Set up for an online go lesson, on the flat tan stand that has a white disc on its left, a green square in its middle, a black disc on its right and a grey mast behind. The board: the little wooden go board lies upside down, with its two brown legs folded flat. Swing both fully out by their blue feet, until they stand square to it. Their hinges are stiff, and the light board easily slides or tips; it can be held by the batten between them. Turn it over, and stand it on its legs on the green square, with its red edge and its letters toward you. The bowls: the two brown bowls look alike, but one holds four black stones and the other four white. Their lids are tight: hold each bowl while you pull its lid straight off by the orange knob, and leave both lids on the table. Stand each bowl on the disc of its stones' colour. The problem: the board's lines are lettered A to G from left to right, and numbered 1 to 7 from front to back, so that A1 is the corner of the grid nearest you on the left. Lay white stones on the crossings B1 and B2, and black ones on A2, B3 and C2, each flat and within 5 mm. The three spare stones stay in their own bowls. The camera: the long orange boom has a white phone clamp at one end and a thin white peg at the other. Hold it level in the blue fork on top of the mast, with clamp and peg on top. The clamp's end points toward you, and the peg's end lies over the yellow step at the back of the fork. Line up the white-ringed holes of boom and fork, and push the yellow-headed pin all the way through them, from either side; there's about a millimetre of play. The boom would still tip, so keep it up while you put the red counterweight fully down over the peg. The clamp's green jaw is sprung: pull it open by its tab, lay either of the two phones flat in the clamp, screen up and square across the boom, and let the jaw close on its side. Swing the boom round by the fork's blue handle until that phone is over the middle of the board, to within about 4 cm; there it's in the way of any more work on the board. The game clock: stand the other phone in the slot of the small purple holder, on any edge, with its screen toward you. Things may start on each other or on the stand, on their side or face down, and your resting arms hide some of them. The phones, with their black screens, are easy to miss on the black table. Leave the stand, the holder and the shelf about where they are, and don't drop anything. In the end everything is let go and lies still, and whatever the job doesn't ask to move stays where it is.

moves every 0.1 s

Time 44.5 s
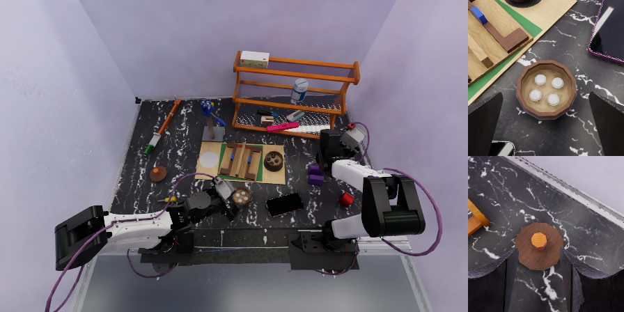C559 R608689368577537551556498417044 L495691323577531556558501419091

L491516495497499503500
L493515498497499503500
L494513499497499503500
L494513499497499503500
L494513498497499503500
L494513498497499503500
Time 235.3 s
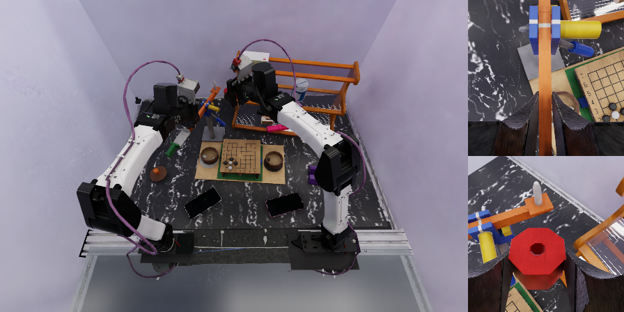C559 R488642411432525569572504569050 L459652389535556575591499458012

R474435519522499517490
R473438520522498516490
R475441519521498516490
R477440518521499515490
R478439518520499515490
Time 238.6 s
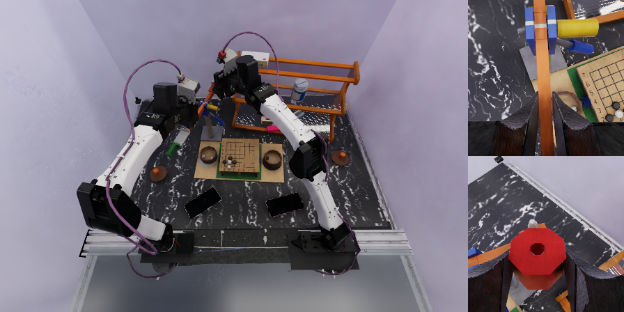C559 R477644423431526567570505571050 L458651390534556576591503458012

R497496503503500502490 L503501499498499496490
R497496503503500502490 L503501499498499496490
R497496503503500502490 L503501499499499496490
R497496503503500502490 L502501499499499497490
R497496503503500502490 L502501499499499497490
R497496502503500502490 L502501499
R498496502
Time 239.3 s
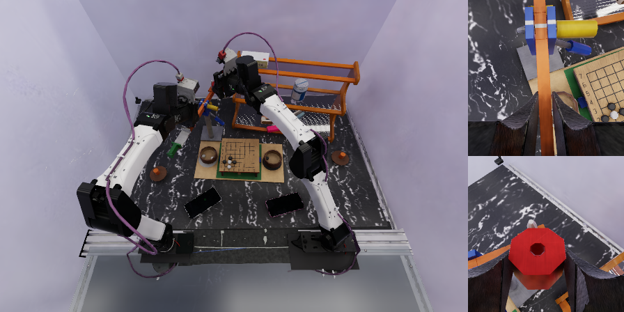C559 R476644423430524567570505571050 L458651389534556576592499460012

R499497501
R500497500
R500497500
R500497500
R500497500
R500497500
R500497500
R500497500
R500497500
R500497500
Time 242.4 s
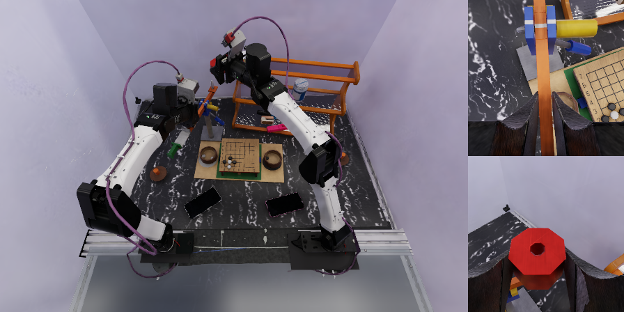C559 R478617418429498570570499571050 L458652389534555576591499459012

R492535504496500498490
R494538504494500497490
R496531503495500497490
R498518502497500498490
R499511502
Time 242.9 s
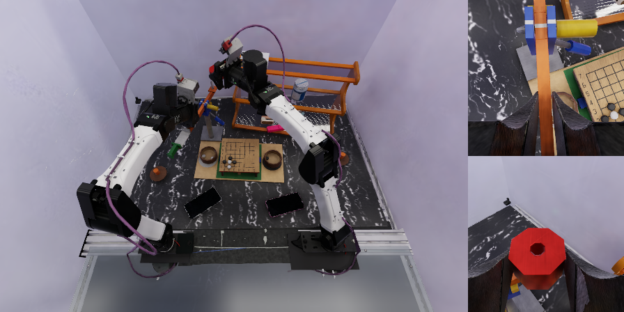C559 R476623419428501570570500572050 L458652389534555576591499459012

R499512502
R499512502
R499513502
R499513502497501499490
R499512502
R499510501
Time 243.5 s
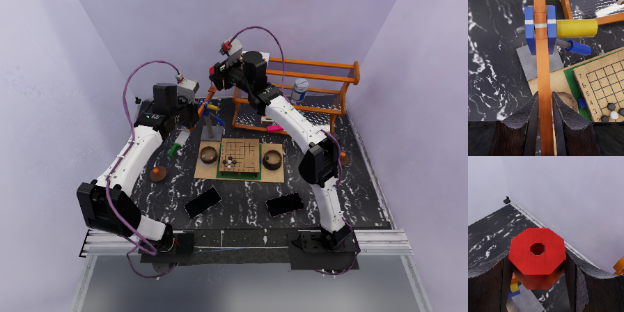C559 R476625419428502570570500572050 L458652389534555576591499459012

R499506500
R499505501
R500503501
hold
hold
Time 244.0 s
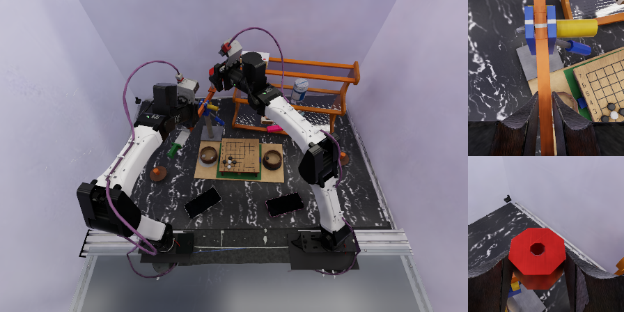C559 R476626419428503570570501572050 L458652389534555576591499459012

hold
R498501504501500500490
R496500506502500501490
R494500509503500502490
R493501511504500502490
R491501513504500503490
R489503515504500503490
R489506516504500502490
R489508516504500502490
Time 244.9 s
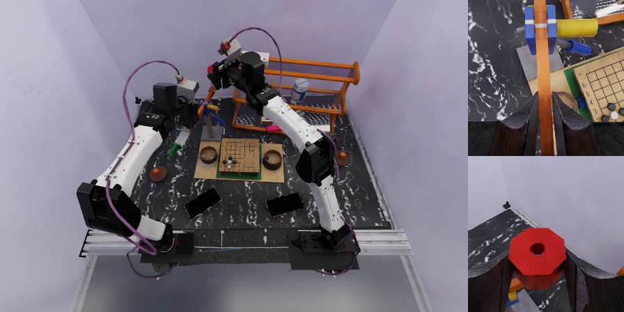C559 R474625421429499570570500571050 L458652389534555576591499459012

R490508515504500502490
R490507514504500502490
R490505513504500502490
R490504513504500503490
R491504513504500503490
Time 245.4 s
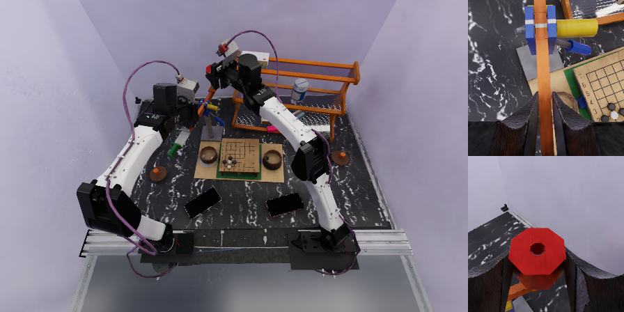C559 R472627424429497570570500571050 L458652389534555576591499459012

R491505512504500503490
R491507512504500502490
R491508512504500502490
R492507511503500502490
R493505509503500501490
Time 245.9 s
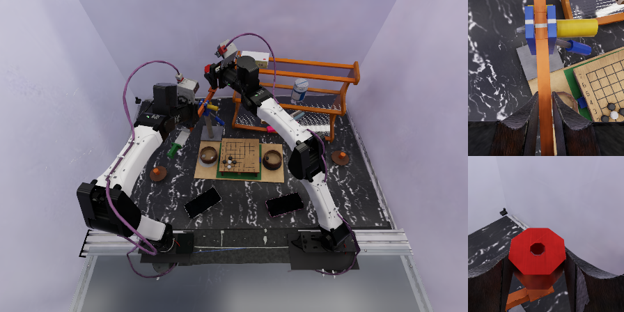C559 R471629427429494570570499571050 L458652389534555576591499459012

R495503506
R496501505
R496502504
R496502504
R496502504
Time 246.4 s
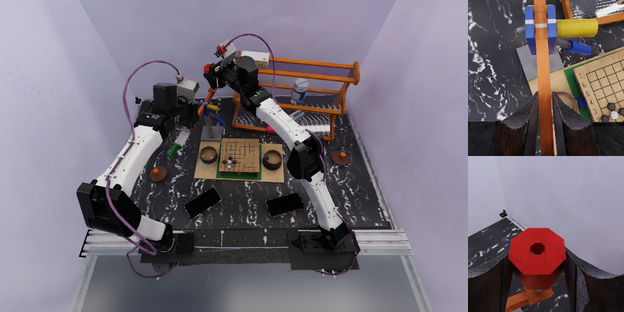C559 R470629427429493570570499571050 L458652389534555576591499459012

R497503504
R499503503
R500502501
R501500500
R502498500
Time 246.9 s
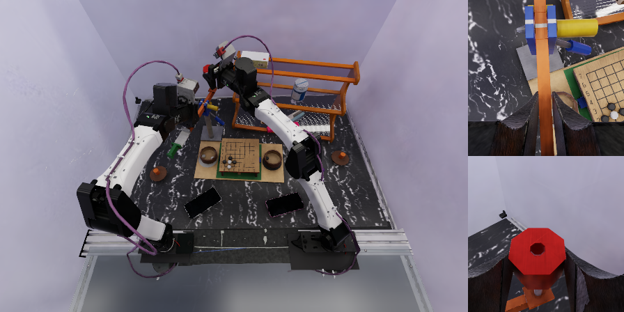C559 R469630428429492570570499571050 L458652389534555576591499459012

R501498500
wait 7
R501503499498500499490
R501508499496500498490
R502511499495500497490
R502515498494500496490
R502518498493500496490
R502519498492500495490
R502520498492500495490
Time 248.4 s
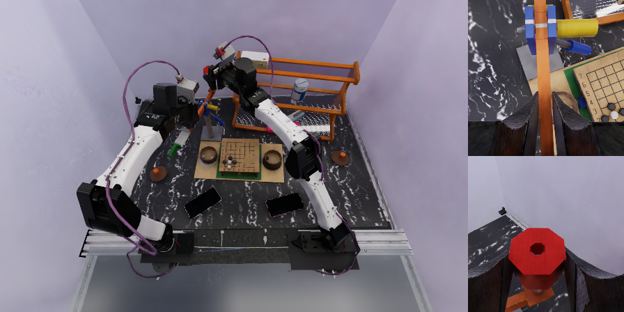C559 R469632428429495570570499571050 L458652389534555576591499459012

R502520498492500495490
R502516498493500496490
R502512498495500497490
R502512499497500498490
R501512499499500500490
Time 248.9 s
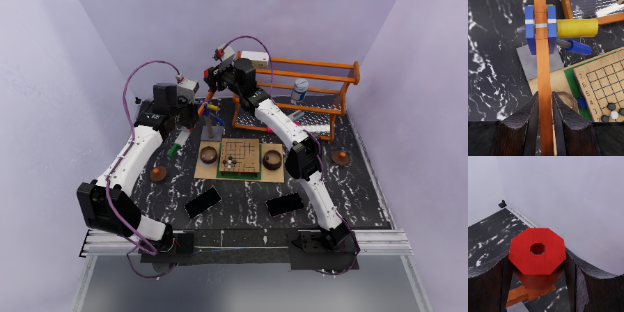C559 R469634428429499570570500572050 L458652389534555576591499459012

R501517499
R502521499
R503525498497500498490
R503528498495500497490
R502530498494500497490
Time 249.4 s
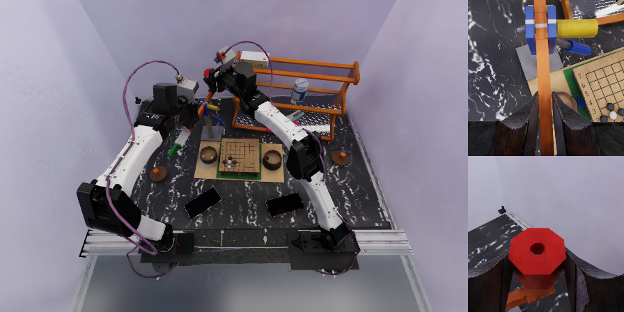C559 R469634428429493570570499572050 L458652389534555576592498460012

R502533498493500496490
R503536498492500495490
R502539498491500494490
R503542498490500494490
R502543498490500493490
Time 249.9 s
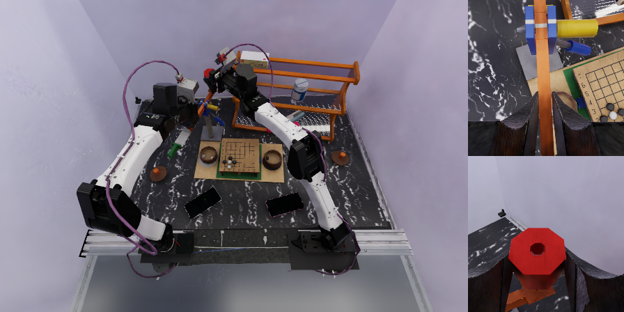C559 R469634428429490569570498572050 L458652389534555576592498460012

R503543499489500493490
R502543499489500493490
R502543499489500493490
R502543499488500493490
R502543499488500493490
R502543499488500493490
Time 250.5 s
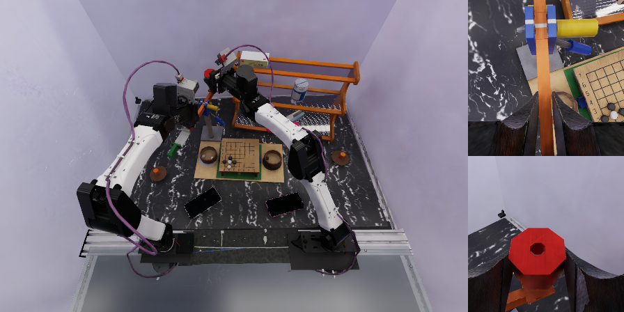C559 R469635428429490569570498571050 L458652389534555576591499459012

R501541499489500493490
R501537500490500494490
R501528501492500495490
R500510501497500498490
hold
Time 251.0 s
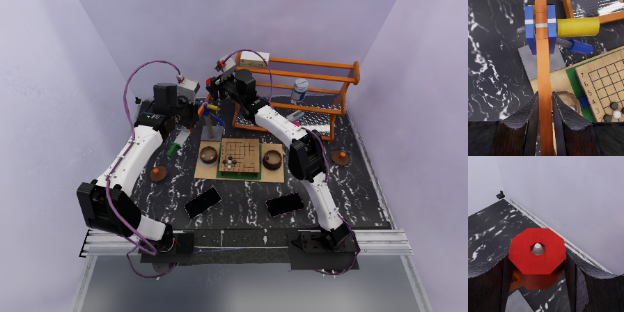C559 R470644427429500570570501571050 L458652389534556576591501459012

hold
hold
hold
hold
hold
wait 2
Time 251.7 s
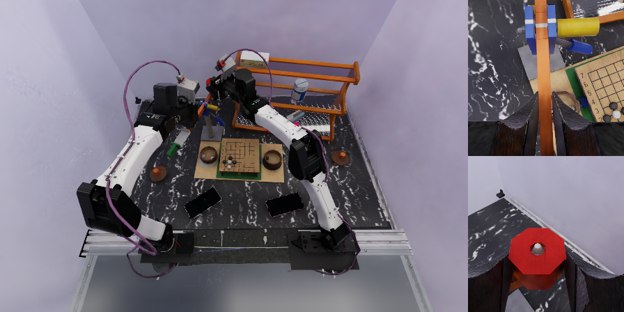C559 R470644427429501570570501571050 L458652389534556576591501459012

hold
hold
R500501501500500500523 L500499500500500499526
R500501501500500500523 L501499500500500499526
R500501501500500500522 L501500500500500499523
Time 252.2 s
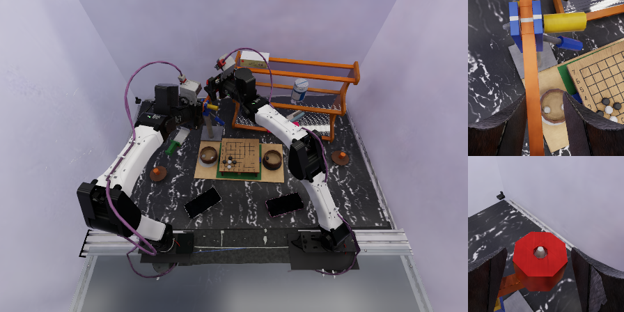C559 R470643427429500570570500571070 L460652388538557573589498455036

R500505501 L492497506502496501500
R500509500 L491497507502495501500
R500509500 L491497507502496501500
R499510500 L491497507502496501500
R500509500 L492497506502496501500
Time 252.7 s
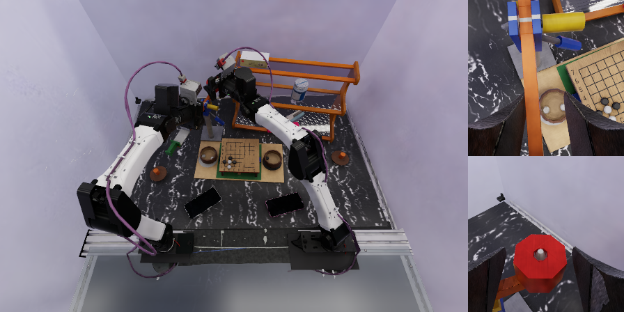C559 R470642427429499570570500571071 L460653387538557573590497456037

R500509500 L493497506502497501500
R502494497501500501500 L492485501502497502500
R504479494503500502500 L489474496502497502500
R508463489505500503500 L485460489502497501500
R512445484507500505500 L482450483503497500500
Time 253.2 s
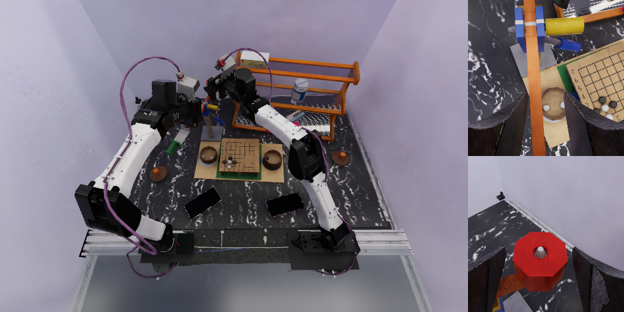C559 R470643427429500570570500571071 L459647387537557574590497457037

R522432472506500504500 L474450467498499492500
R532420460506499504500 L470451451494501485500
R536428451504497502500 L463449444493500477500
R536443447503494500500 L462447442494499473500
R529481443501488497500 L467450443495498467507
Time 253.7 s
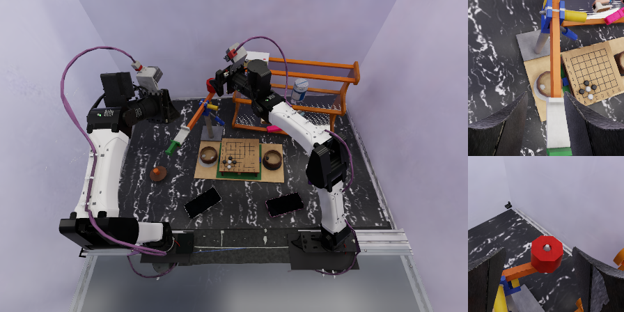C559 R478626416428496569569499572071 L444630376540553575591481465037

R519516440499482493500 L471454443496497462507
R512538431499476491500 L478467442495495456506
R508540424501472491500 L484476442495494452500
R505532417503469493520 L491489443494494449500
R501521414506466495520 L494499446493493448500
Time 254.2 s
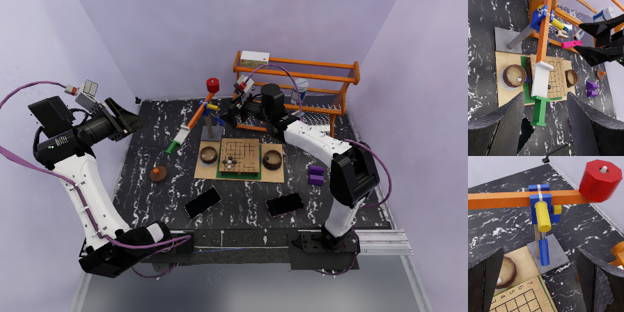C559 R485647390413513547547498588083 L425618355545532583573434485044

R495519416507465496514 L496504454494493451500
R491526418506463495500 L496506461495492455500
R487536418505463494500 L503510471497493461500
R484542415503462493500 L507515478498493465500
R485544412502461492500 L515521486500494472500
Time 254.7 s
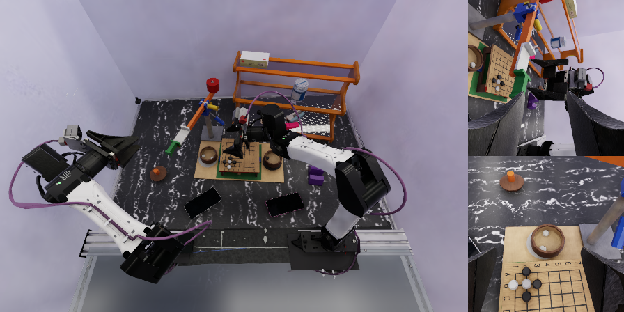C559 R483662364403520511510493599091 L421626343541516590532405503044

R488544413502462492500 L517520492502494478500
R488548416500462491500 L518522497502495482500
R488555417497463490500 L518524500502495484500
R482557427495465489500 L517526502501495486500
R479558437493468488500 L515529504500495488500
